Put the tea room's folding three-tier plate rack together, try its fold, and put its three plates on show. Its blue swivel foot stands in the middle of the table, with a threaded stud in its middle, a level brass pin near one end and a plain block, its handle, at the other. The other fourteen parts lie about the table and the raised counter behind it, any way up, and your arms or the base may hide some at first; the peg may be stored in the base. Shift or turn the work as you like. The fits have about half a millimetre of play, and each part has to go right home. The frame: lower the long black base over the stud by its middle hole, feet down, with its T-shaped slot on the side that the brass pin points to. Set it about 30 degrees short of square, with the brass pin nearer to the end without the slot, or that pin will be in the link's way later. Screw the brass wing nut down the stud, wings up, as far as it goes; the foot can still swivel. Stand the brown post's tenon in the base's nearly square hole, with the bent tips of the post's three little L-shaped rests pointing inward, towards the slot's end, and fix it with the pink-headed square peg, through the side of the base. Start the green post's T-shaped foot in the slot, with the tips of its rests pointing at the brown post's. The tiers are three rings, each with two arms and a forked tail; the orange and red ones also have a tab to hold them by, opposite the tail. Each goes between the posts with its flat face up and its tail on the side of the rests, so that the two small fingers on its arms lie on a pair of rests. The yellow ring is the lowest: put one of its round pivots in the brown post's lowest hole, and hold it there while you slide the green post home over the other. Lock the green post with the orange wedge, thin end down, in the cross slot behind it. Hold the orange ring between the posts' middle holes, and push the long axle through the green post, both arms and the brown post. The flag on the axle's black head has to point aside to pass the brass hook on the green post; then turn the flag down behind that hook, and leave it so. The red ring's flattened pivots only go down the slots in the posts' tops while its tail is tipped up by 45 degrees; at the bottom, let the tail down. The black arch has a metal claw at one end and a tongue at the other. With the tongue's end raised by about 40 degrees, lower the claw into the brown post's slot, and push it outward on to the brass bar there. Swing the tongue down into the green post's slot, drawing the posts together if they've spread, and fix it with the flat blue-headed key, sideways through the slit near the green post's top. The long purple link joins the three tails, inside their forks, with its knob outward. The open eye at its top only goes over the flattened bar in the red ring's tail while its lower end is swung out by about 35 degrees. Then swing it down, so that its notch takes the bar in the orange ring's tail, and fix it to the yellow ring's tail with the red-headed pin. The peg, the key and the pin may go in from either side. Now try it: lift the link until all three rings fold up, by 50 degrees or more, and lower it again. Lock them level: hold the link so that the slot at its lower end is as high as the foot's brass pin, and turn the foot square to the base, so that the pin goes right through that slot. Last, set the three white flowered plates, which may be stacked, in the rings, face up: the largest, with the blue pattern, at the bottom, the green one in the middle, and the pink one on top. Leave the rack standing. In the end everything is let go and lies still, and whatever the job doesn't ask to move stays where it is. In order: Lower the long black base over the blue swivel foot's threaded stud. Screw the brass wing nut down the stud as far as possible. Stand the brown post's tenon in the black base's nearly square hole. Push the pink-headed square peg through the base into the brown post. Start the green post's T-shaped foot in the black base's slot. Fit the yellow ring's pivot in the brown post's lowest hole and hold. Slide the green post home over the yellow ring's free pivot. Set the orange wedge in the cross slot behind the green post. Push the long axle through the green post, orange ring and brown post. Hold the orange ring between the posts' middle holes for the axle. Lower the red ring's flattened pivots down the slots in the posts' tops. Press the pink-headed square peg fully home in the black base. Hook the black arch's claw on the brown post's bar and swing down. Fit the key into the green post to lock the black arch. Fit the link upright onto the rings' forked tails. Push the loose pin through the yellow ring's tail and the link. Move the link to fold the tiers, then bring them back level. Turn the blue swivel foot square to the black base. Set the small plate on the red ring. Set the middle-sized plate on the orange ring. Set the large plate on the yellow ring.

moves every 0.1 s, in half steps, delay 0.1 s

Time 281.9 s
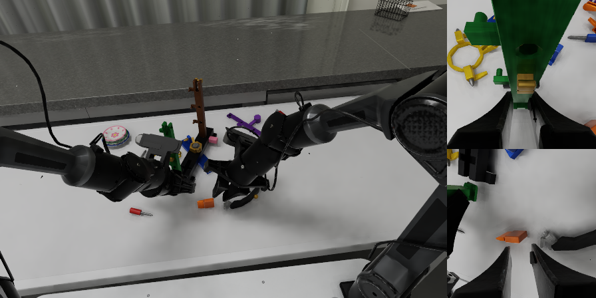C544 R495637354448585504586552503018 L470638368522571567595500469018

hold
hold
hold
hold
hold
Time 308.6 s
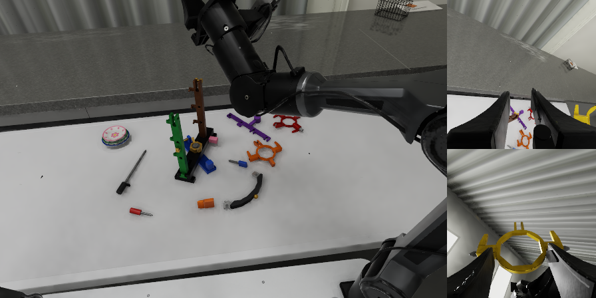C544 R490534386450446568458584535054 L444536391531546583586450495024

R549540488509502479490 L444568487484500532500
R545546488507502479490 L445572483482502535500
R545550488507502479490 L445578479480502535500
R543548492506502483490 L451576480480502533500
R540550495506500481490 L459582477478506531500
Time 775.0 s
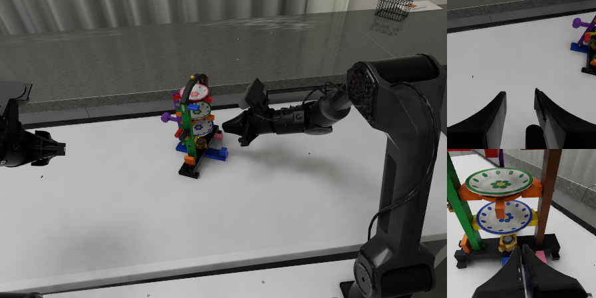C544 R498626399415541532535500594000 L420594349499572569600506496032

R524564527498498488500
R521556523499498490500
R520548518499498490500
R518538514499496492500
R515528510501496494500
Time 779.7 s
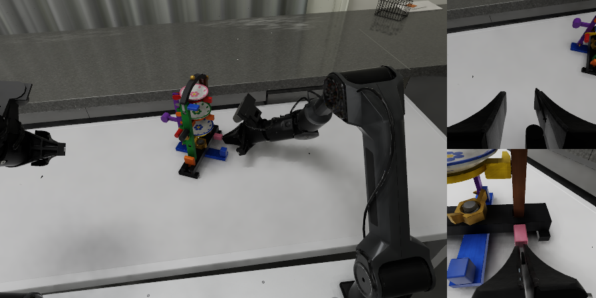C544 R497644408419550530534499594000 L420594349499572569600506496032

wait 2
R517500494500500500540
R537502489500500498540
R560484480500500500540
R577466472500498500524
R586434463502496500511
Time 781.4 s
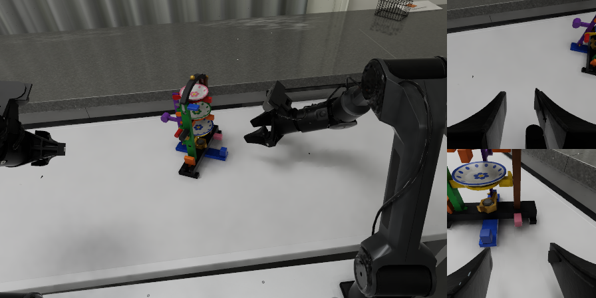C544 R514631402418550529533499594058 L420594349499572569600506496032

hold
hold
hold
hold
hold
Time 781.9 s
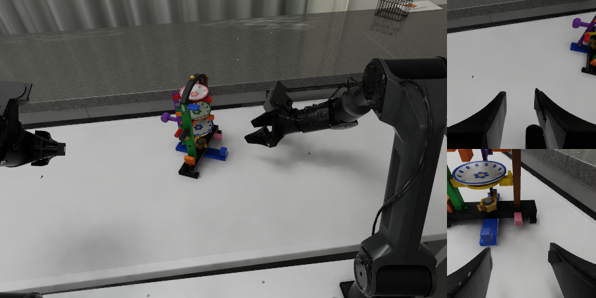C544 R514631402418550529533500594058 L420594349499572569600506496032

hold
hold
hold
hold
hold
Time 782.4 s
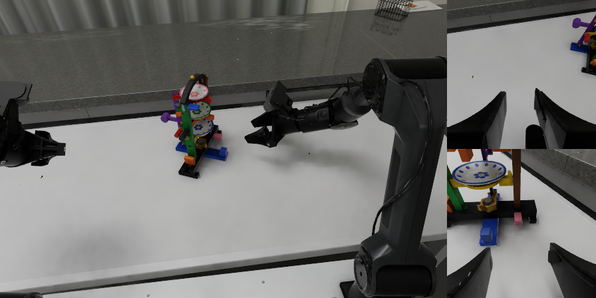C544 R514631402418550529533500594058 L420594349499572569600506496032

hold
hold
hold
hold
hold
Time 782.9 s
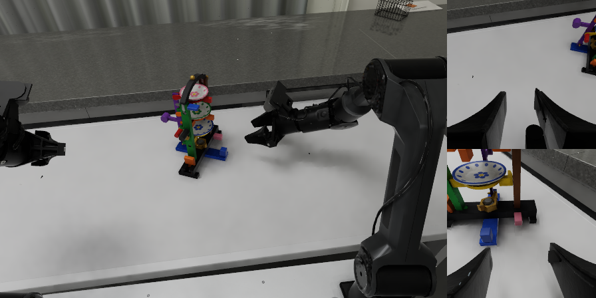C544 R514631402418550529533500594058 L420594349499572569600506496032

done
